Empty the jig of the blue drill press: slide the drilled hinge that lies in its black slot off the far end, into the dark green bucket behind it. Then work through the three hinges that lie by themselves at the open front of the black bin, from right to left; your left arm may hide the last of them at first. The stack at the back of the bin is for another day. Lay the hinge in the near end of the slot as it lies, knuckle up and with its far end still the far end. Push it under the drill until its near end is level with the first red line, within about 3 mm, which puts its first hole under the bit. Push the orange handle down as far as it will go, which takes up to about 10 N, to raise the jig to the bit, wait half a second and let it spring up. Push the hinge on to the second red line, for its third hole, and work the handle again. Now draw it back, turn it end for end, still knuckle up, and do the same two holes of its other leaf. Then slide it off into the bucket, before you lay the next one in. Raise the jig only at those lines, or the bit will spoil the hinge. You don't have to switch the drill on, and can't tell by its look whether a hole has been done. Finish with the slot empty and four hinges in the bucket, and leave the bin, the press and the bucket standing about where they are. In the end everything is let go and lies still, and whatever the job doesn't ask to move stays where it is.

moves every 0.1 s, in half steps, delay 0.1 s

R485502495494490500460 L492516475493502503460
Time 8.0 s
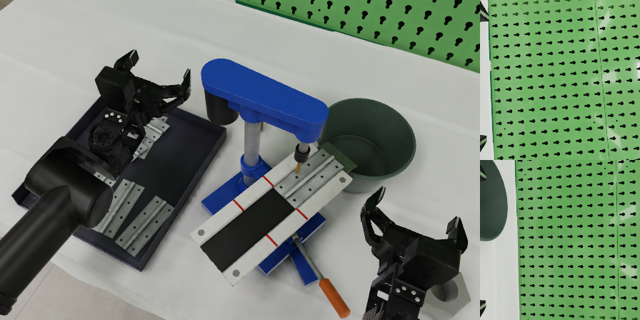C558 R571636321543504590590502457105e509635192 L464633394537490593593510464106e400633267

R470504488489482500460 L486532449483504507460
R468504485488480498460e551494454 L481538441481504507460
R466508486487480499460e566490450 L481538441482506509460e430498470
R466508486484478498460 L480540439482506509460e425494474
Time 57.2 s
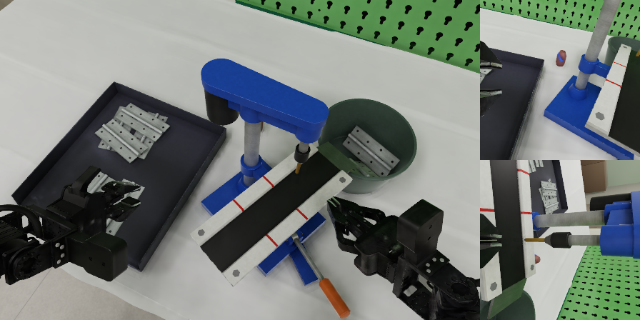C558 R537646318447534578583500556000e549621190 L452649326548560564490576436022e350597282

R504522436484510491500 L478524504488480486500
R501520444486508491500 L481522501490482487500
R499524442484508491500 L477522503490482487500
R501526437481510490500 L477526501487480484500
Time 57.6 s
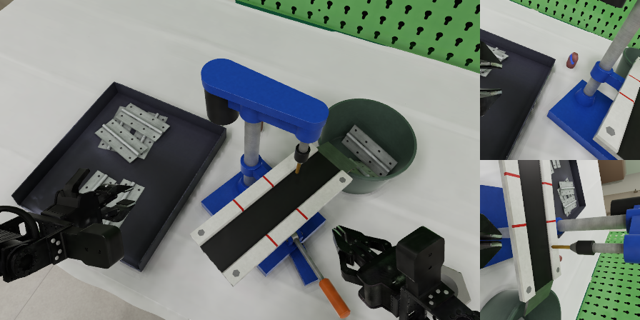C558 R538650307455545577586501550000e551618179 L449652327546560566506571430022e348600276

R500524442484510491500 L475524503488482487500
R499526442484510491500 L477524503488480487500
R498530436480510488500 L475524503488478486500
R498524447484508491500 L479522502488482487500
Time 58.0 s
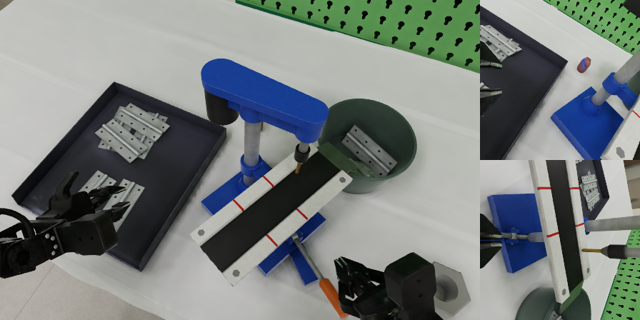C558 R539655295465558573590501543000e551615170 L445656328543560567523564427022e346603269

R498536468491504495500 L474526504488480486500
R500552478495502498500 L472530505484474481500
R497540486 L465536505484470481500
R496516495 L465534505484470481500
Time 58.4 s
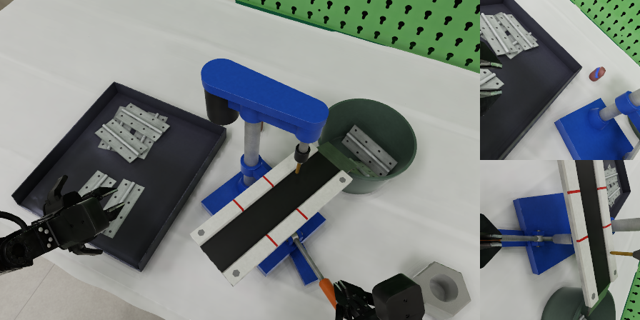C558 R539662288469564571592500540000e551614166 L440661330540562568542553426022e345607260

L469536504483472479500
L471534507483472479500
L473538507483470479500
L477538507484470481500
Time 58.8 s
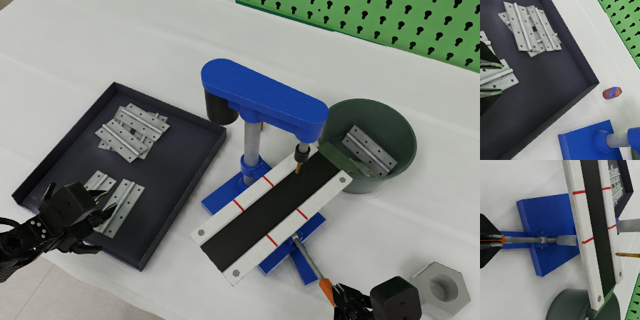C558 R539663288469564570592500540000e551614165 L435667331537564568563537432022e348612249

L483540505484472481500
L486540508485472478500
L490540508486472480500
L491536506487476484500
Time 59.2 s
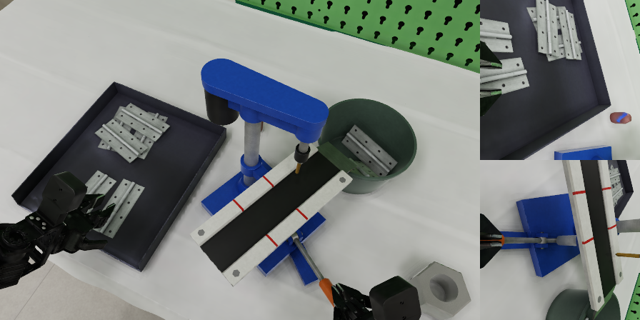C558 R539663288469564570592500540000e550614165 L432675332533566567580519443022e354619240

L497526508490482487500
L498514505495490493500
L500510504495492493500
L499512503494490491500
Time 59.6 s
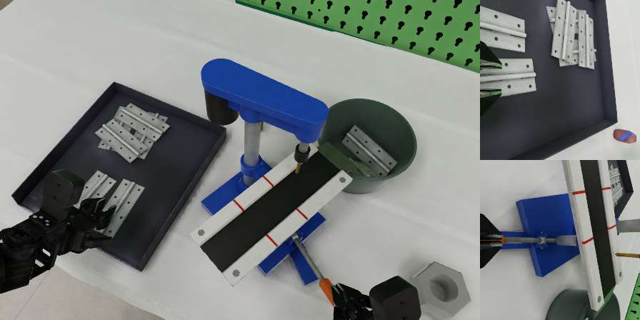C558 R539663288469564570592500540000e550614166 L431680333531568567586509450022e359623236

L497516503494490491500
L499516503495490493500
L499516503495490493500
L499512503495490493500
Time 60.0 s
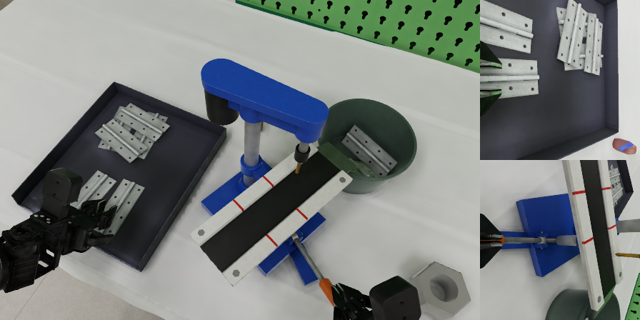C558 R539663288469564570592500540000e550614166 L431682334530569566590503456022e362625235

L499508503497494497500
hold
hold
hold
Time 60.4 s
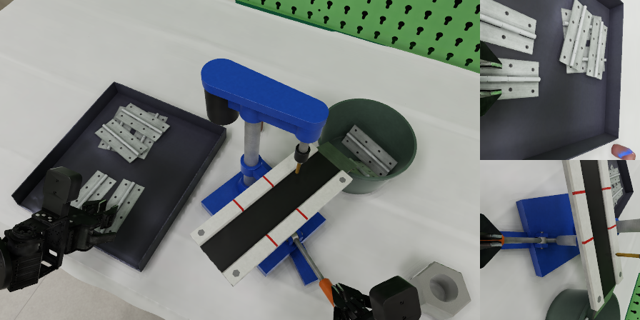C558 R539663288469564570592500540000e550614166 L431684334529569566591501459022e364626234

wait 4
L502512506
L504524509
L505522507
L503514503499500498495
L503508501499500498495
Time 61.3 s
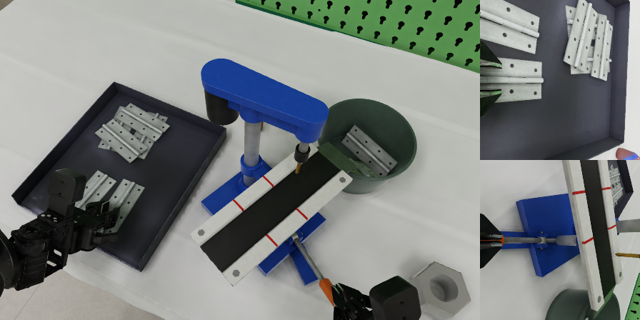C558 R539663288469564570592500540000e550614166 L431687336529569566591500459021e365627235

L502504499500500500479
L502502499500500500482
L504502499500500500491
L501502497500500500494
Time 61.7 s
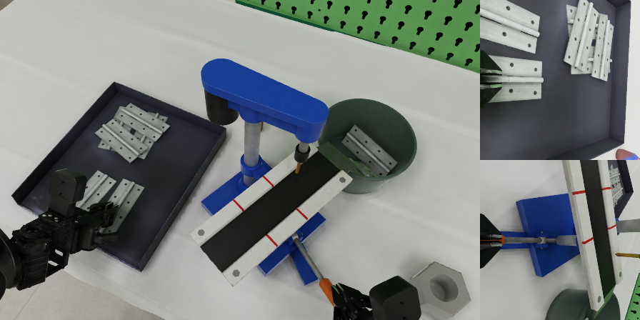C558 R539663288469564570592500540000e550614166 L431688336529569566592500460007e365627235

L501486497500500500493
L501470497500500500494
L499474503
L498488505
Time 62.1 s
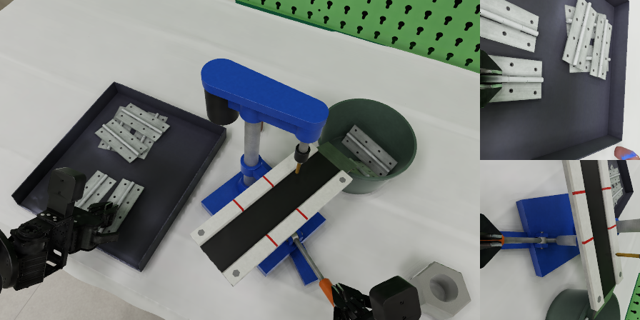C558 R539663288469564570592500540000e550614166 L431685335529570566592500460007e365627235

hold
L499496503
L499496503
L499496503
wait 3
L503456501
L504414499
L529400497502506499493
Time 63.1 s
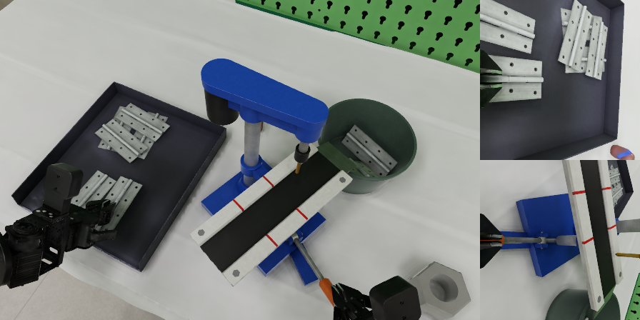C558 R539663288469564570592500540000e550614166 L431680335529570565592500460008e365627235

L552412490502510499493
L576424485504512499493
L588430482503514497493
L598434476500518496493
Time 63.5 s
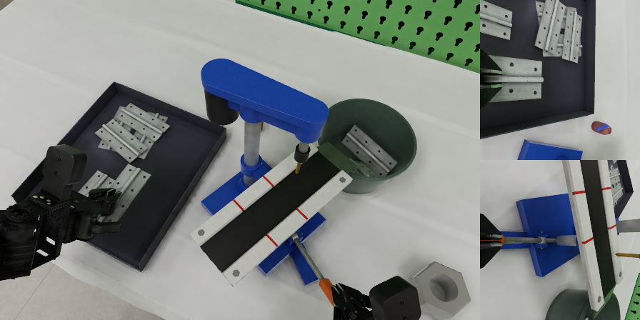C558 R539663288469564570592500540000e550614166 L441664331532570563589501454008e370630240

L598432480503516497493e559522552
L598430480503516497493e567518555
L595432479504516499493
L585442481503514497493
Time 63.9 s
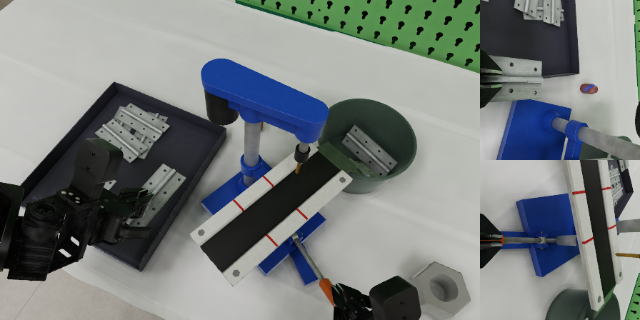C558 R539663288469564570592500540000e550614166 L459652326539571559583501444008e383634248

L579454477500514496493
L565466478501512497493e533498540
L561482474502512499493
L561492465500514500493
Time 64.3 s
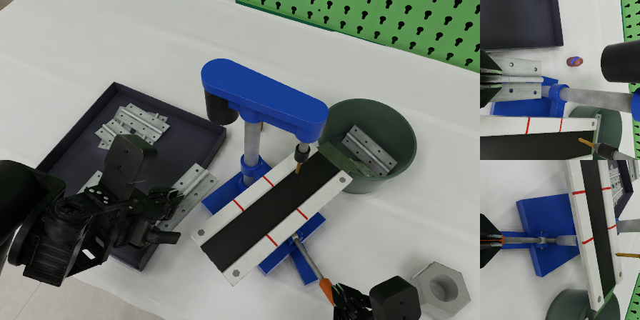C558 R539663288469564570592500540000e550614166 L474644321545569556578500437008e395636254

L559496459499514498493e509496522
L558502457499512498493e491494527
L553514455501514502493
L555516450501516502493
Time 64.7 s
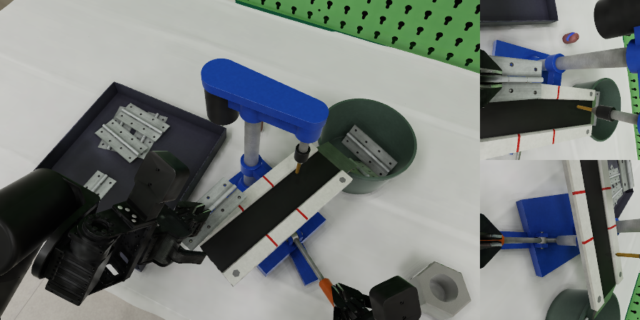C558 R539663288469564570592500540000e550614166 L485643313550569552572499431008e397635258

L546522460501512502493
L539530467500510500493e476490531
L523528482498506501493e467486541
L506526498500504504493
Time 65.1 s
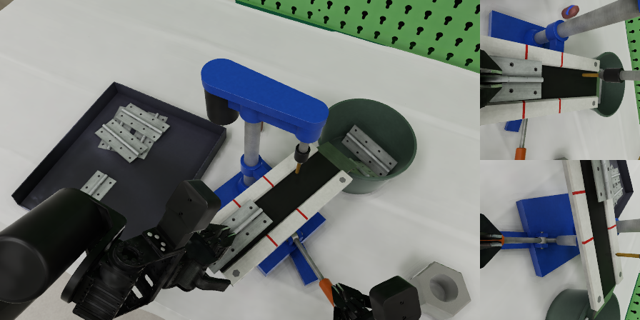C558 R539663288469564570592500540000e550614166 L494648306554569548567499426008e396634261

L504516505
L503514503
L513506510e497488531
L523500519e507486540
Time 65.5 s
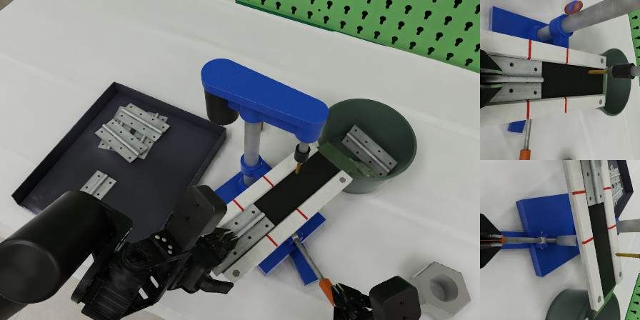C558 R539663288469564570592500540000e550614166 L495651306554570547567499425008e394633265

L538498536
L552498544
L551496542
L545494536
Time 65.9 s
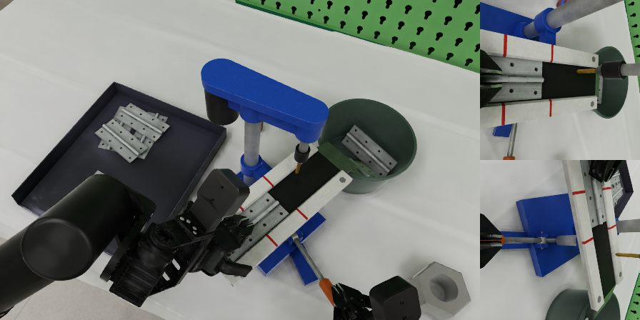C558 R539663288469564570592500540000e550614166 L502652313553570547566500425008e399630272

L539496532e527480541
L535496527e520478539
L527498524
L522498517
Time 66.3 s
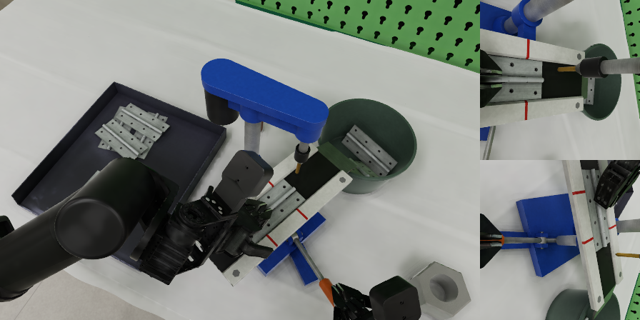C558 R539663288469564570592500540000e550614166 L509651319554570547566500425007e404627278

L519496514
L515498511
L514500509e504486522
L514502509e503486523
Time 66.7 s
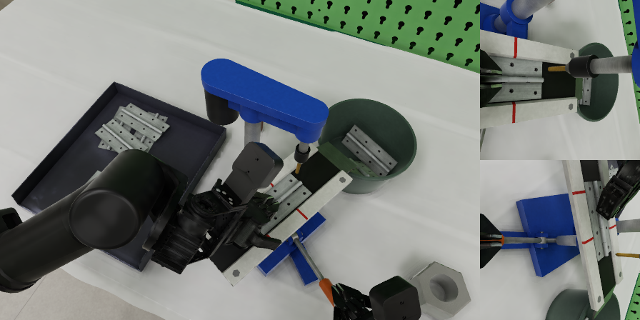C558 R539663288469564570592500540000e550614166 L513651322554570547566499425007e407626281

L511504511
L510502509
L507500506
L504500500
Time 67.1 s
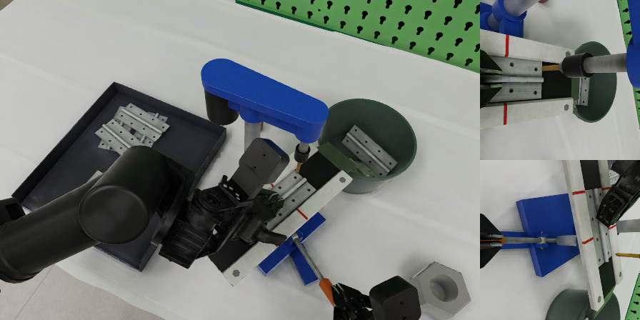C558 R539663288469564570592500540000e550614166 L515652324554570547566500425008e407624283

hold
hold
R500506500 L502500499500500500514
R500512500 L502500499500500500511
R501532493 L502484499500500500508
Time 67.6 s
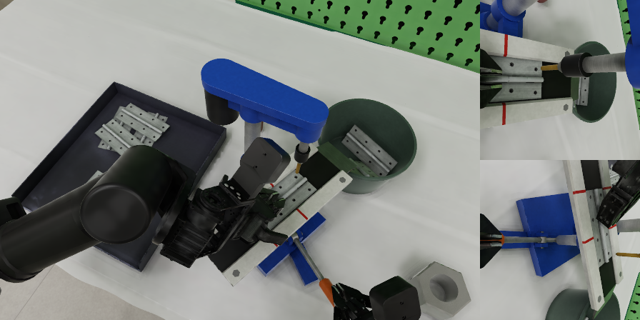C558 R539664288469564571592500540000e550614165 L515652324554570547566500425012e408624284

R504548488 L502470499
R503562481 L489474489e486494512
R503570475 L473488476e465500505
R501560480 L461502473
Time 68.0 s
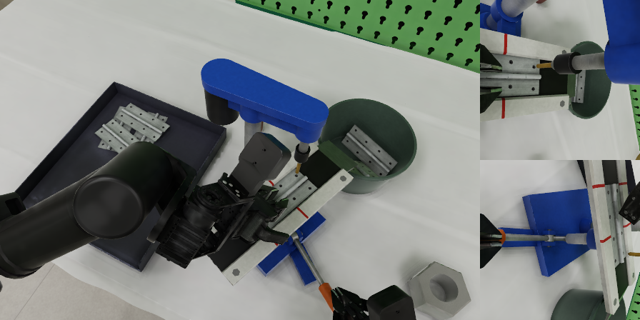C558 R540671288469562572592499540000e549616165 L514647322554570547567499425017e407623284

R500548483 L461506468500502500500
R499532487 L475506482
R499526486494502500500 L488506496
R498526484493502499500 L496502500
